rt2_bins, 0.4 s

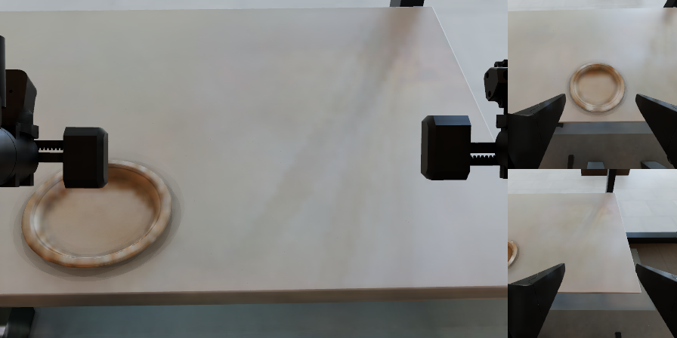R 353 -250 286, 78 1 -62, 0 -100 -1, 86. L 377 250 253, 73 0 -69, -1 -100 -2, 86. Camera -156 17 733, 73 -2 -68, -2 -100 0

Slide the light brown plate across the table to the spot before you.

0 128 128 128 128 128 128 0 193 129 54 128 146 111 0
